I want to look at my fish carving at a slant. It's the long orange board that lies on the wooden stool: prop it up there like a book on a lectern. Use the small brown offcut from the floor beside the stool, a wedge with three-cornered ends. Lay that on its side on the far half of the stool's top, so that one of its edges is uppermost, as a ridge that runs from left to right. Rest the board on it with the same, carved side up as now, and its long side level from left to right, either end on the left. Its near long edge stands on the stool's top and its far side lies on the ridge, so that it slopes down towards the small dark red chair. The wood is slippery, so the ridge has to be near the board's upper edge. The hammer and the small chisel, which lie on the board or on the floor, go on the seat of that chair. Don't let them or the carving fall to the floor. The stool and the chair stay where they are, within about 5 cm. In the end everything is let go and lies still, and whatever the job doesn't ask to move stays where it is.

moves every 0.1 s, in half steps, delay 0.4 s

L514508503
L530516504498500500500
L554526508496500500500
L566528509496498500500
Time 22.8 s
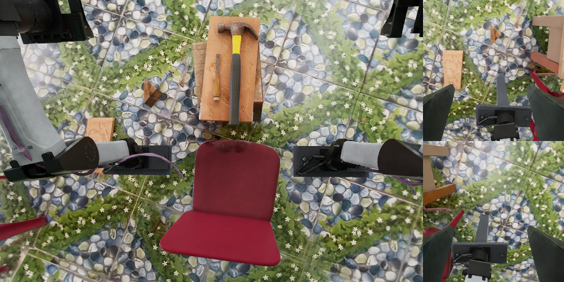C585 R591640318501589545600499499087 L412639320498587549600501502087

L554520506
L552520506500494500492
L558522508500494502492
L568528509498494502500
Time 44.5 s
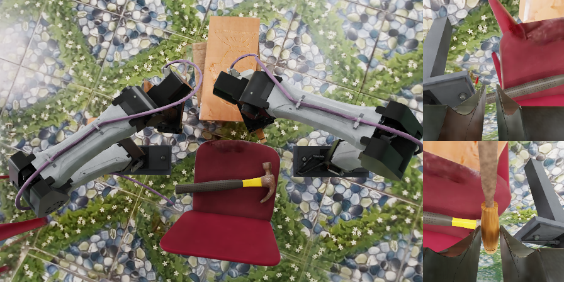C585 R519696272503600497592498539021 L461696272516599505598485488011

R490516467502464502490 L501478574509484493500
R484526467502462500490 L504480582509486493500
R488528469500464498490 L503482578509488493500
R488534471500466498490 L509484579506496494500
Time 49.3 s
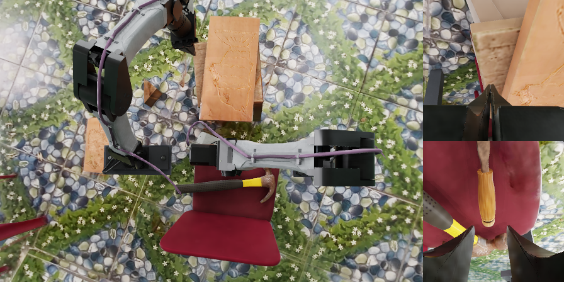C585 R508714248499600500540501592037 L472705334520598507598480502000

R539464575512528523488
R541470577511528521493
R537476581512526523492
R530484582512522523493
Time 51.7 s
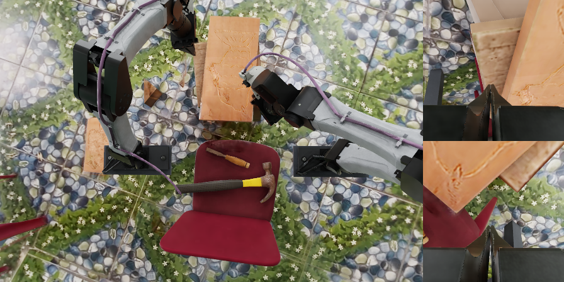C585 R526705286468592521574510567000 L472705334520598507598480502000

R500492506
R500492506
R500492504
R500492504
R500492504
R500492504
R500492504
R500494504
R500498502
hold
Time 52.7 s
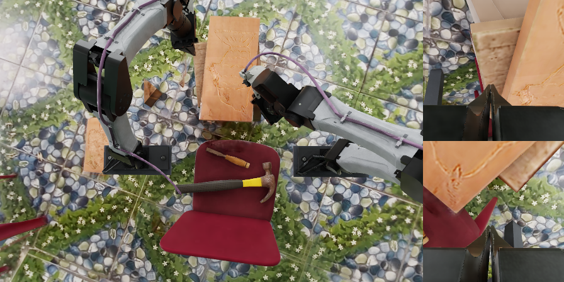C585 R526705286468592521574510566000 L472705334520598507598480502000

hold
R498504502 L502502498
R496508502 L504506498
R494516502 L508512499
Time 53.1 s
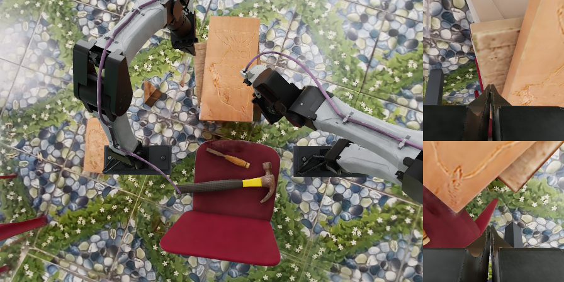C585 R526705286467592522574511566000 L472705334520598507598480502000

R492524499 L512518499
R490534499 L516526497
R488538497 L521530493
R488538497496500496500 L519532491
R486536495 L515534487
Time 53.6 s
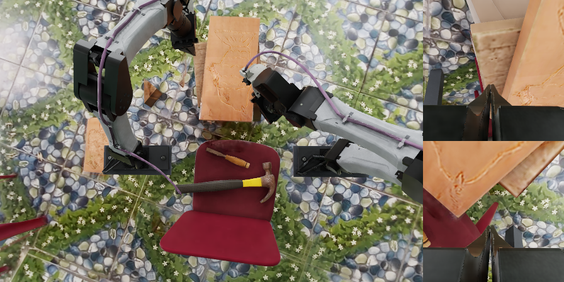C585 R524705287465591523574511566000 L472706334520598507598480502000

R479530489 L511532489
R473528486496498496500 L509530489
R463522483498496498500 L508526495496494502500
R453514485502496500500 L510522503498492500500
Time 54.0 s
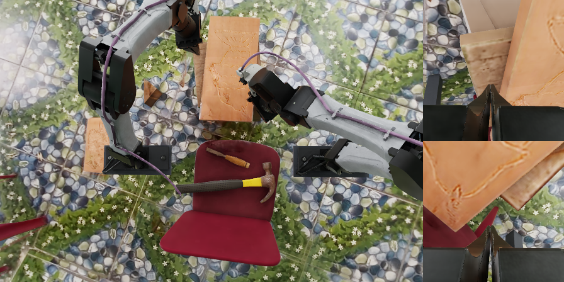C585 R522709289465591524574511566000 L476708335521597509598479500000

R439506484504496502500 L511516511498490496500
R423500483504494506500 L515512517498488494500
R413494488503496508500 L521504521500486494500
R406490492505496510500 L522500526501486492500
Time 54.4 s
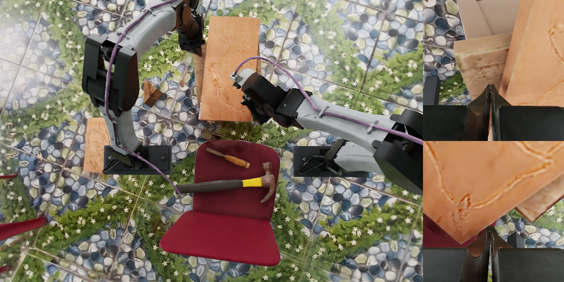C585 R519714287465591521572511569000 L477712336521598508598479501000

R404490493505498512500 L525500522501486490500
R404488495505500512500 L529502518499488490500
R406488498505502512500 L533502510499488488500
R406488500505504510500 L536502506497490488500
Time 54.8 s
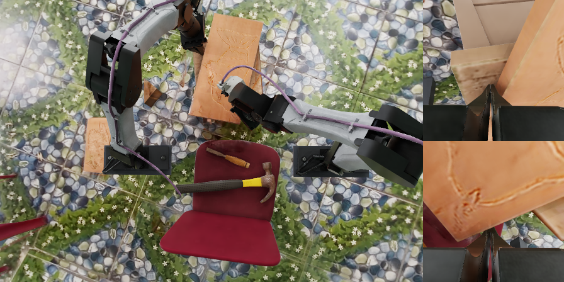C585 R510716283463591520568511573000 L479713338521597508597478505000

R406490500505506510500 L538502499497492488500
R406490502505506512500 L543502493495494488500
R410492504505508512500 L547502485495496488500
R411492506505508512500 L550502477495498488500
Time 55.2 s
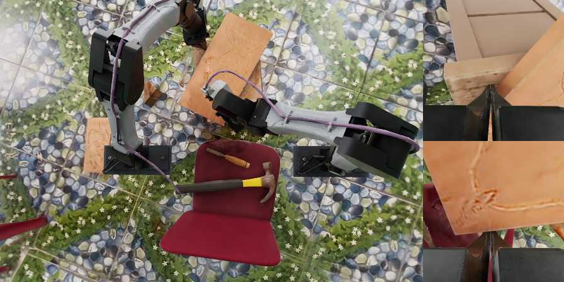C585 R498716281459589520565513575000 L481713342524596511596475509000

R411492508507510513500 L554502470493498487500
R415492508507510513500 L553504462491500487500
R419492508507512511500 L551506451491500487500
R423494509505512510500 L548508445491502489500
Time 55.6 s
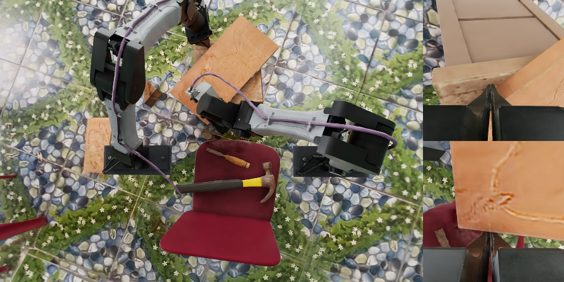C585 R486716280455587520564516575000 L484713343527595513595471512000

R425494509505512512500 L545508433489502489500
R429496507505514512500 L543504425489504489500
R437496506505514510500 L540504421487506491500
R443498506505512508500 L536504420486508493500
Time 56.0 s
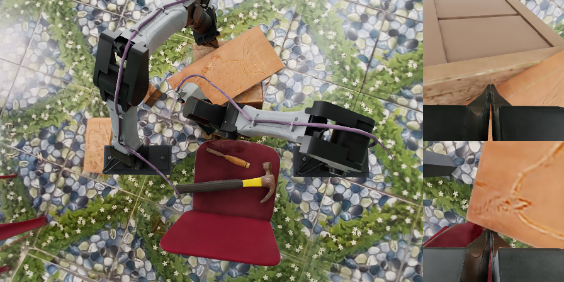C585 R477716280451584522564518575000 L491713342531594514594467512000

R453498507504512506500 L527504428488506495500
R462498505504510506500 L520504435490506495500
R470500506504510504500 L512504447490504497500
R478502504504508502500 L505504454490502499500
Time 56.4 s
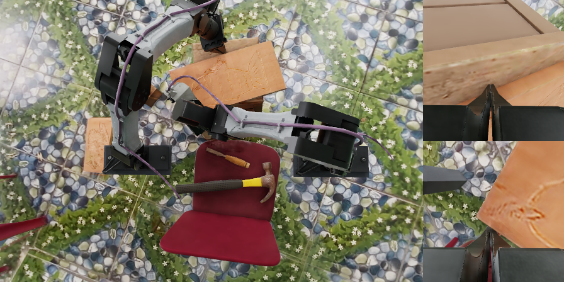C585 R467715281447581525566521572000 L497713337536592512592462511000

R480498501504506502500 L502498464492502499500
R482492495504506502500 L502494468492502499500
R485476491504506502500 L500478474492502499514
R487462487502506502500 L499462482492502499505
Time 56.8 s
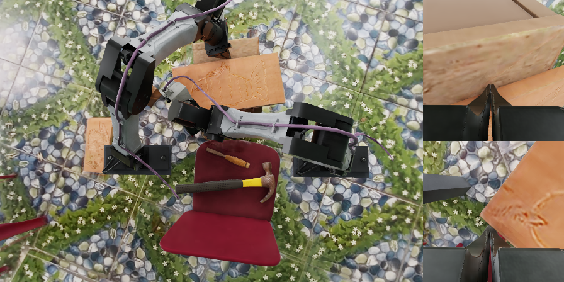C585 R463715281445580526567523571000 L500713333539592511591461509000

R501436490498506506514 L484440493494502498505
R508406501495508514507 L471424508496500496500
R524396508491510521508 L453422517498500494512
R543412509485510521500 L438424526503498492511
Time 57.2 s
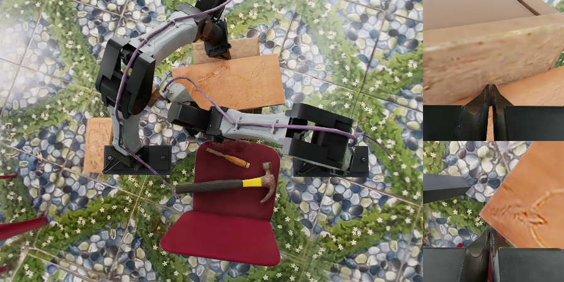C585 R464715280446580527567522571000 L500713332538592510592461510003

R559446512479510513500 L440430528505498492506
R566464509477508510508 L434442526504500494513
R570468505475506512508 L430454523502500496512
R574466503473506514505 L422460523502500496507
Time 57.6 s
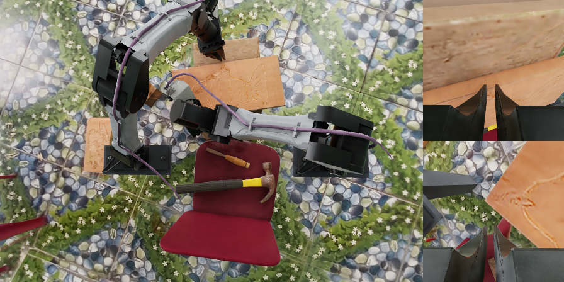C585 R467703279443578525567527569009 L493707331534594501593466515012

R548472499479504513500 L444466520506500496500
R548476497479502513509 L445476518504502498512
R560480498477502510508 L437484514500502500512
R576476505475504512505 L427492515498500500507
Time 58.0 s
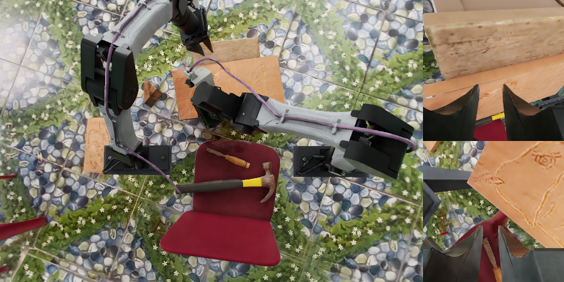C585 R479697283440577521569537562018 L481702334534594498592467519027

R550476501483502513500 L441498516
R548480497483500513509 L443516510496500502511
R560486498479498513508 L439530506492500503511
R576484507477500512505 L430540503488500505507
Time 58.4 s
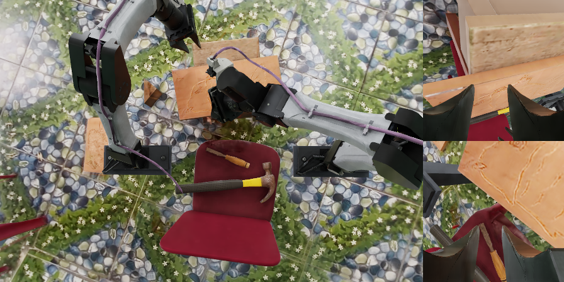C585 R488694285436575516569546556026 L473701336534594496592468521039

R550484501485498511500 L441530506492498503500
R546486497485494513509 L443532506494500506510
R558490500483496515509 L442538504493500508510
R576492507479498517505 L432552503489500507506
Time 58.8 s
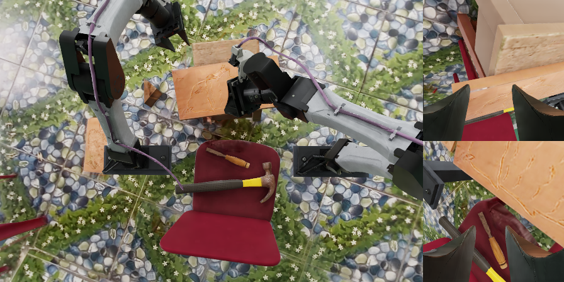C585 R499690288432572513568556547035 L462702338533594494592469524050

R550490499485494515500 L442542500491498507500
R544490499487492517510 L442546500491498507508
R554494502485494519510 L444548500491500507508
R570498509483498521506 L438562498487500509505
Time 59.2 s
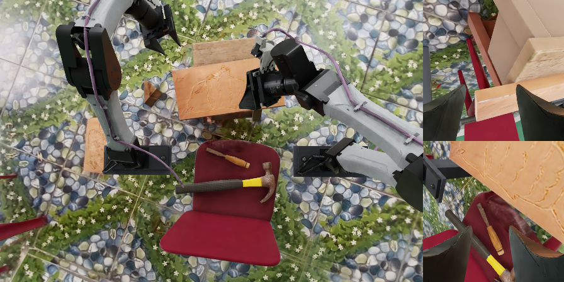C585 R512688291428569509567565537043 L452709339532594489592472528060

R546496503489494519500 L448550496489498507500
R540504505489492521510 L448550496491498509506
R545510511484492523510 L448552498491500507505
R559516522482496523506 L440566500489498509500
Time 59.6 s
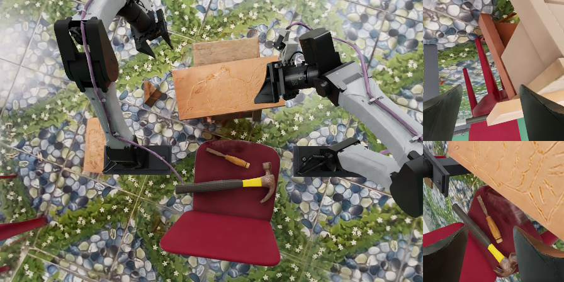C585 R521688294425565505564571530053 L444715340530594485592475531067

R536502525495494522500 L450554495489498507500
R525502538504494524506 L452556493489498507500
R525510542502496526506 L452558499491500507500
R533526546494500528500 L446570496489498509500
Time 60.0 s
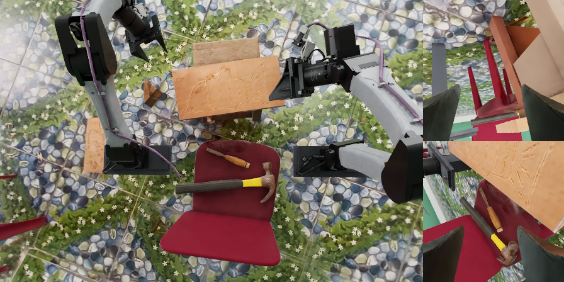C585 R532690295420560501559579518063 L437724340528594480592480534073

R521518538498500522500 L455554491489500507500
R510518537503500520500 L457556491489500507500
R503520538501500520500 L454560497491500507500
R505532540495502522500 L448572494489498507500
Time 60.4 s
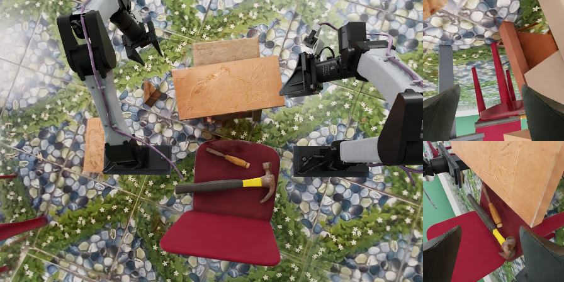C585 R540695299414551496551586508068 L429735340527593474591484538073

R504522532497502518500 L459556485489498507500
R498514528499502514500 L459558485487498507500
R494510528501502512500 L458560493489500507500
R492516528499502512500 L454572493489500507500
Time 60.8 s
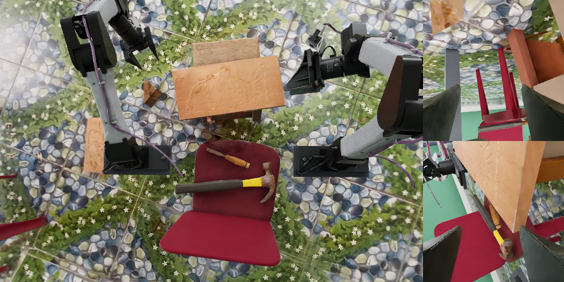C585 R543701303410543495543590503068 L423745341525592470591488540073

R493512522499502510500 L463558483487500507500
R495504520499502508500 L465550484489500507500
R495498518502502506500 L468542492492500505500
R495498516502502506500 L470542494494500506500
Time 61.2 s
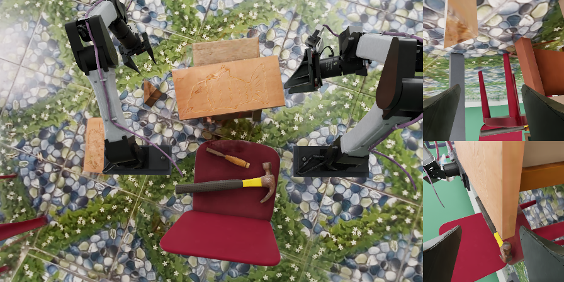C585 R544705305408538494538592499068 L417755341524591466590492542073

R495498514 L473540490494498506500
R495496512 L477532486492500505500
R495496510 L479526489494500504500
R495496510 L481522491496500504500
